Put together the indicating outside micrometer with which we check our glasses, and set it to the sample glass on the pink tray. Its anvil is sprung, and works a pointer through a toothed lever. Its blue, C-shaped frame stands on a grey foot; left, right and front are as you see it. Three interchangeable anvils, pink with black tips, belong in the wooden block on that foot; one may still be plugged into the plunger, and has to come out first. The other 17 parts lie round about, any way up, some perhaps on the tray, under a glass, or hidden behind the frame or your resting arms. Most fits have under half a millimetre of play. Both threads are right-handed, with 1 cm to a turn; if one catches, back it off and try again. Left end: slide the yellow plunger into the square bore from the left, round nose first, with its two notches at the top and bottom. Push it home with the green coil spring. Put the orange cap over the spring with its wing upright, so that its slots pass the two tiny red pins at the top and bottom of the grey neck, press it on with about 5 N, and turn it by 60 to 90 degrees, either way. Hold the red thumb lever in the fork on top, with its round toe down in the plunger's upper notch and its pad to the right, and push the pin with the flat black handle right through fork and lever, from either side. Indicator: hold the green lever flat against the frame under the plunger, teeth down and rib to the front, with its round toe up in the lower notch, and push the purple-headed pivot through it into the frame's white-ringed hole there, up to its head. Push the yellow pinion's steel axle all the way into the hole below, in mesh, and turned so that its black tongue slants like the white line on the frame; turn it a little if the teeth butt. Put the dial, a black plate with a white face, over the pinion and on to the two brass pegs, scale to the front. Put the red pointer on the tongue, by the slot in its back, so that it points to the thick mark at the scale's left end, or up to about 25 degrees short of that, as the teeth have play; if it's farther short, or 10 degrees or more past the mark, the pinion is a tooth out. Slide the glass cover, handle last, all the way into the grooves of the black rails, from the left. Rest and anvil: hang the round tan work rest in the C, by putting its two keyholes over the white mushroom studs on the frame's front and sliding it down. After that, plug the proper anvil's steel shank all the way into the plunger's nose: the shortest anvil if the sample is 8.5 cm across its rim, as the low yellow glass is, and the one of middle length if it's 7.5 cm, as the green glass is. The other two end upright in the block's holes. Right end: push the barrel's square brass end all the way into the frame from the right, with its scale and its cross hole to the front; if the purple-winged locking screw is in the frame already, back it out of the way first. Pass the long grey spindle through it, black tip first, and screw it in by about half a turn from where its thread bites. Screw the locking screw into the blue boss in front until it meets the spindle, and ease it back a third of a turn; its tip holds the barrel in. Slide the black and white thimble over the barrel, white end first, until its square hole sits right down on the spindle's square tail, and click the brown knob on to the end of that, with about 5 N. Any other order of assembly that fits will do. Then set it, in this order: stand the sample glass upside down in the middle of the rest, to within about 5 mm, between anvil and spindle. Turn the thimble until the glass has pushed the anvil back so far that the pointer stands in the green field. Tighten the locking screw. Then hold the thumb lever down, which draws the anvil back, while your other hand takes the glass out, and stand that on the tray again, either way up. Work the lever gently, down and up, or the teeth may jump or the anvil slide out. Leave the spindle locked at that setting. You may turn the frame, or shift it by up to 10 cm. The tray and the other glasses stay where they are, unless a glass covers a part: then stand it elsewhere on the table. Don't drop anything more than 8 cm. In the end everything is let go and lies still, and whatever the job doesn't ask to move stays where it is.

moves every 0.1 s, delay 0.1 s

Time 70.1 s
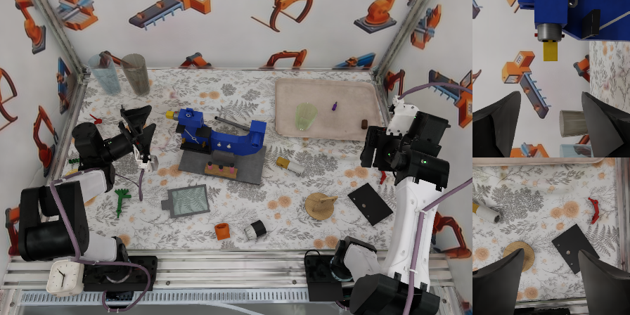C560 R599683356506572569600500491063 L448689389578508562501599485070

L467520506475479503500
L468525499474479504500
L468529494473480505500
L469529492472480505500
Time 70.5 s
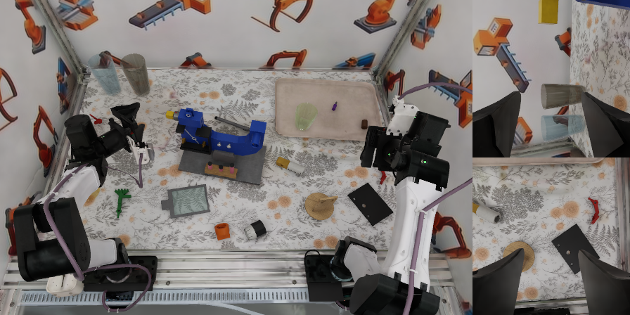C560 R599683356506572569600500491063 L439691390565523573504594466070

L468526494473481506500
L469523495474481506500
L468524495475482507500
L469527495474483507500
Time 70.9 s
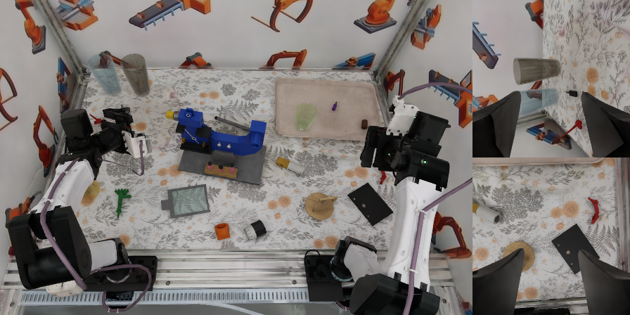C560 R599683356506572569600500491063 L431694389551543575507585447070

L470531493473484507500
L470534491471484507500
L471534486470485508500
L471531482470485508500
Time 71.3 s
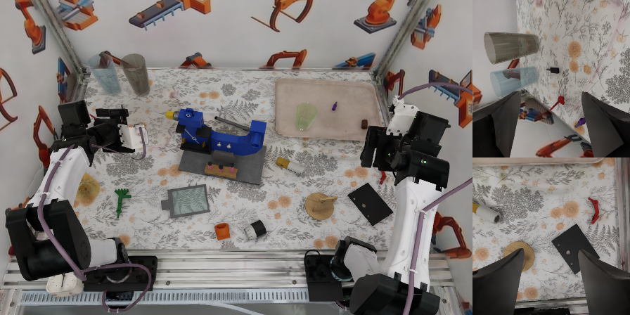C560 R599683356506572569600500491063 L423699388535564569510570430070

L472528479470486509500
L472527475469487510500
L470526475469488511500
L468525475470489511500
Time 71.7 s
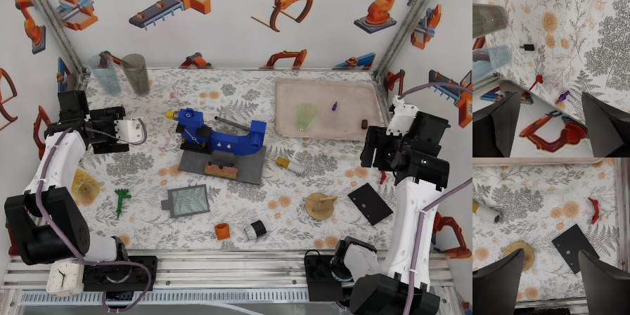C560 R599683356506572569600500491063 L416702385523579557511556418070

L462528481471490511500
L457531487473491510500
L461529491477493509500
L463531491478496508500
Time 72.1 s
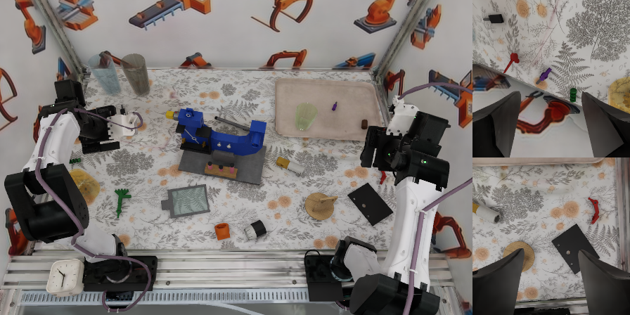C560 R599683356506572569600500491063 L404707384509592538517536408070

L464531490478498507500
L461533491478498506500
L467530490481499505500
L473529487482500504500
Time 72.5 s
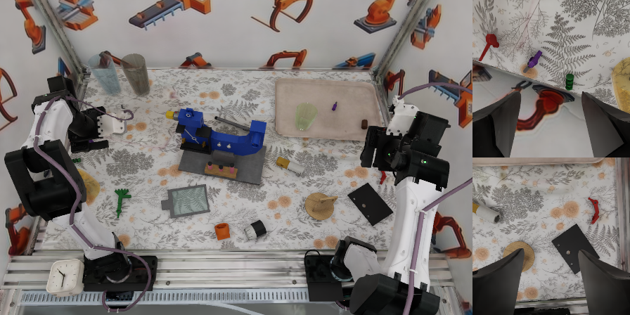C560 R599683356506572569600500491063 L394713385504596526519525405070

L479526486483501503500
L481525486484501502500
L483524486485500502500
L487522486485501501500
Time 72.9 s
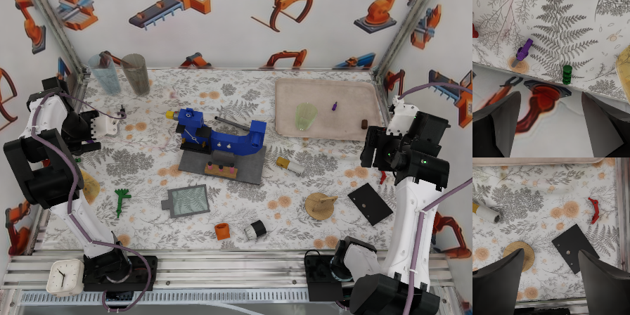C560 R599683356506572569600500491063 L387718384501599517520517403070

L490520487487501501500
L491519487487501501500
L492519486487501500500
L492518487488501500500
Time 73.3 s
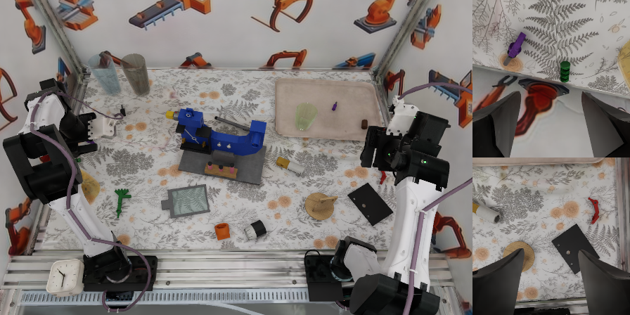C560 R599683356506572569600500491063 L383721384500599512520512403070

L492518487488501500500
L494517486488501500500
L497516487489501500500
L499515487490501500500
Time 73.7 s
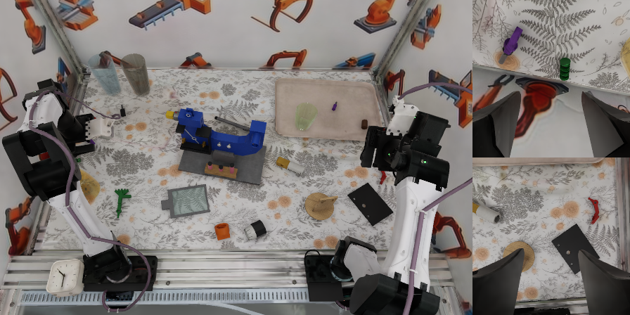C560 R599683356506572569600500491063 L381722383500600510520510402070

L500514487490501500500
L500514487490501499500
L500514487490501499500
L501512489492500499500
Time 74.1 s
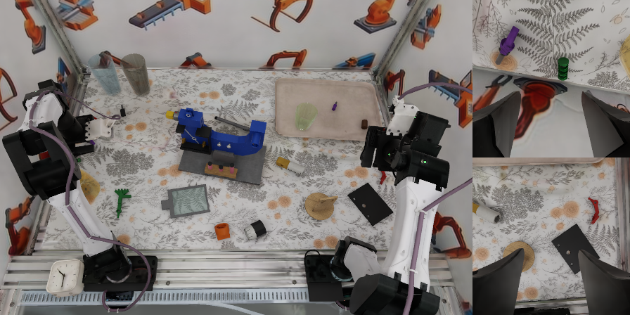C560 R599683356506572569600500491063 L381723382499600507520507402070

L500507492495500500500
L500502496
hold
hold
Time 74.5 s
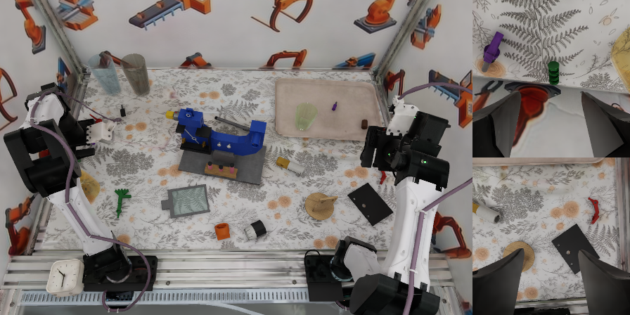C560 R599683356506572569600500491063 L381725380500600501519501402070

hold
hold
L498504504502500501461
L496507508505499502461
L496514508506499502476
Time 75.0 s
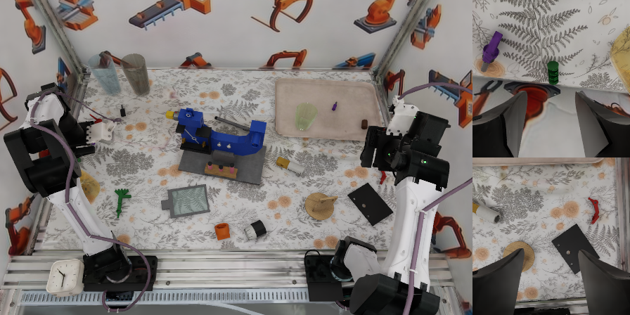C560 R599683356506572569600500491063 L381725380499600501519501402032

L496521506507499503500
L498521502505499502500
L498516502504499501500
L497509504503499501500
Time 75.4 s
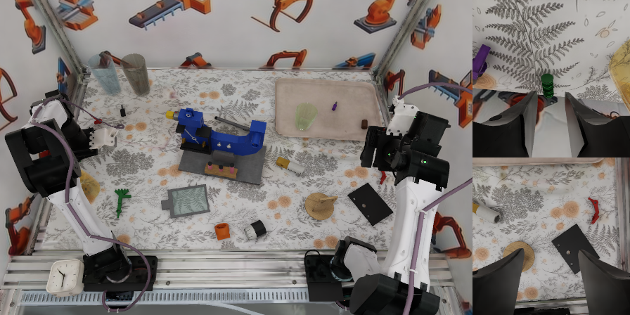C560 R599683356506572569600500491063 L381731378499600501520501402031

L497507505503499501500
L498509504
L498512504501499500500
L498514504
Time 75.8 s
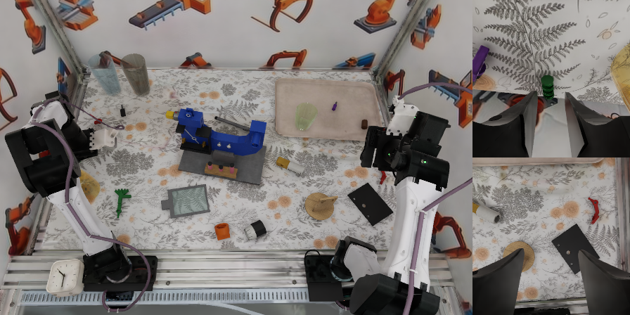C560 R599683356506572569600500491063 L381732379499600501520501402031

L498516503500499500500
L498513505
L498509505
L497506506503499501500
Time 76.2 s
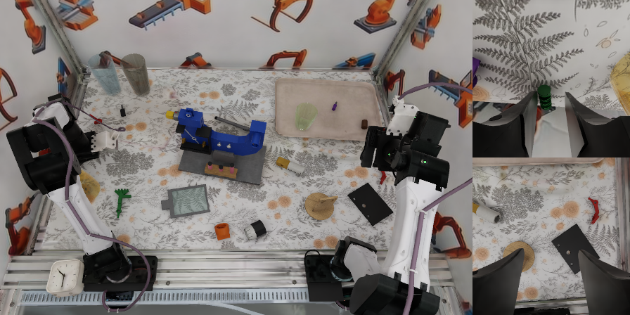C560 R599683356506572569600500491063 L381735378501600498520498402031

L497505506503499501500
L498505505
L498504505
L497504505503499501500
L498504504
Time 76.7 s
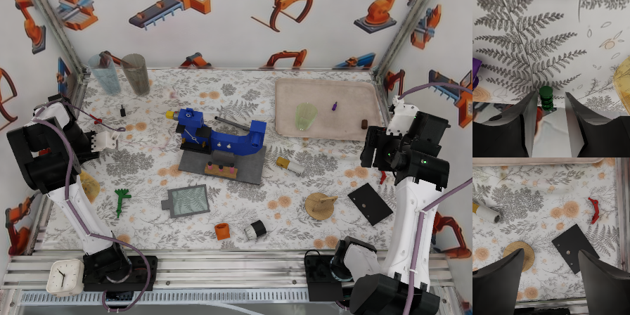C560 R599683356506572569600500491063 L381736379500600500520500402031

L499504502
L500503500
L501502500
hold
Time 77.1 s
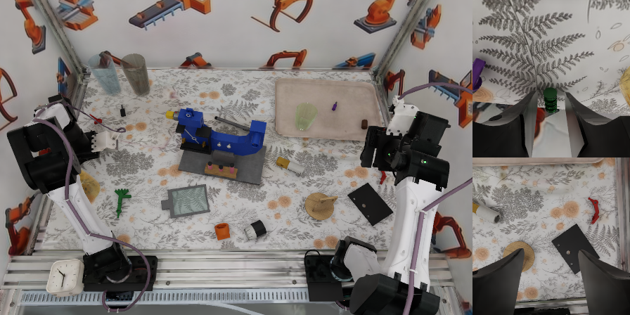C560 R599683356506572569600500491063 L381737379499600501520501402031

hold
L501500499500500499469
L501500499500500499469
L501500499500500499485
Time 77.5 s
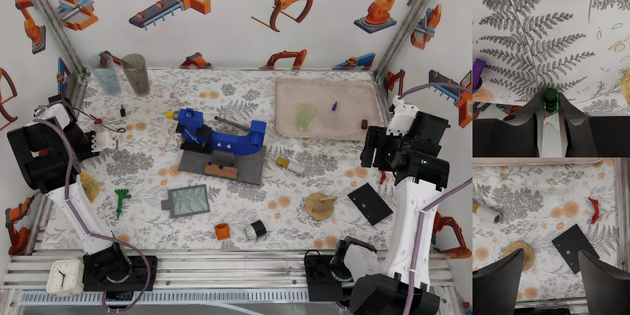C560 R599683356506572569600500491063 L380737380499600501520501402014

L501500499500500499486
L501500499500500499486
L501500499500500500486
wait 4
L503494495498500499490
L505489491496500498490
L510479491496493496490
L515470490496487494490
L520464496498480493490
L521460505501476494490
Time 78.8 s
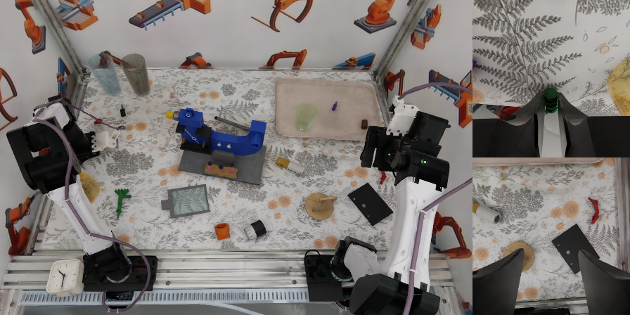C560 R599683356506572569600500491063 L382735377503600497527497404014

L523462508502474494490
L528464508501473493490
L530467506501473492490
L530468505500473492490
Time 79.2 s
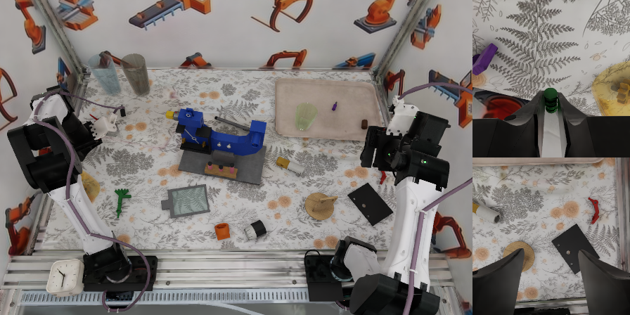C560 R599683356506572569600500491063 L387729379508600500550496413014

L530470505500473491490
L530469507501473492490
L530469507501472492490
L531469507501472492490
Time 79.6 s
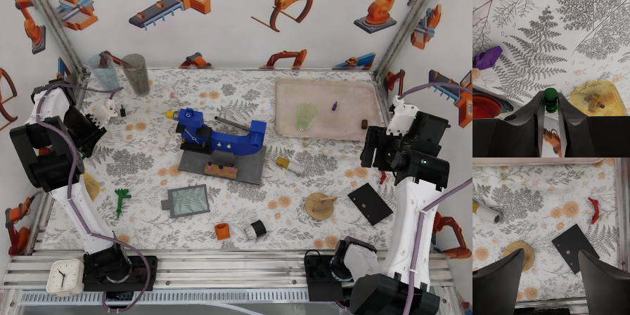C560 R599683356506572569600500491063 L394725381515599503570491429014

L530468509501472492490
L530466510502473492490
L529465511503473492490
L529465510504473492490
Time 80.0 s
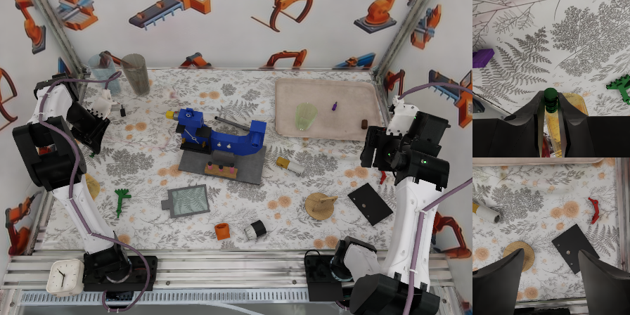C560 R599683356506572569600500491063 L400722383520598506586485451014

L529462510504472492490
L529460512505472492490
L530459513506473492490
L529461514506473493490
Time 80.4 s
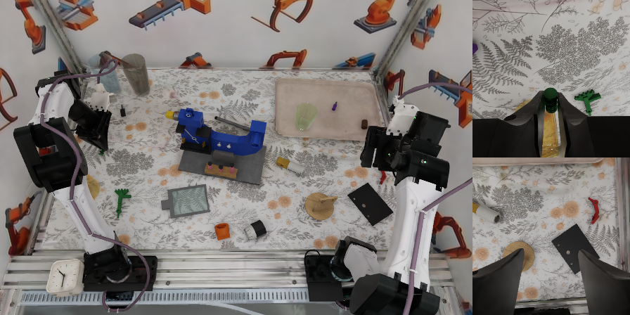C560 R599683356506572569600500491063 L407718384525596511595478476014

L529462515506473493490
L528463515506472493490
L528465515507472493490
L527467515507472493490
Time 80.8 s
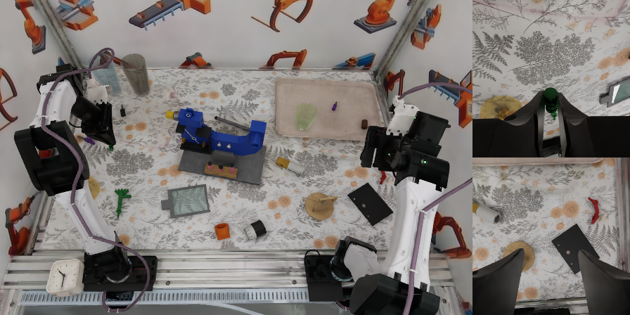C560 R599683356506572569600500491063 L414712386527595517596472502014

L527467515507472493490
L526467517507472493490
L526467517508472493490
L526467517508472493490
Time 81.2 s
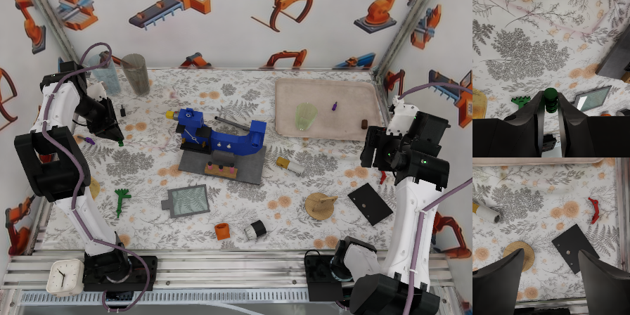C560 R599683356506572569600500491063 L420708387527594523590467529014

L526467517508472493490
L525466518508472493490
L523466517508471494490
L522467517508471494490
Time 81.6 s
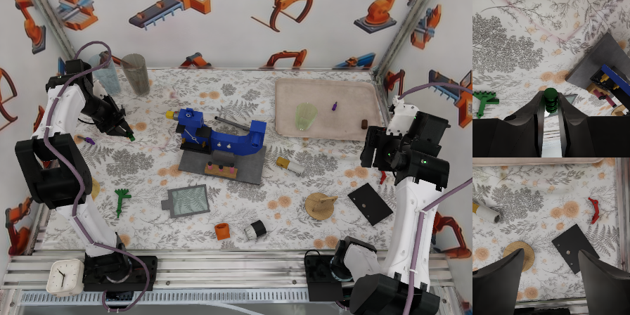C560 R599683356506572569600500491063 L428704389526592529577462551014

L521467516508471495490
L520467517509470496490
L519467517509470496490
L518466518509470496490
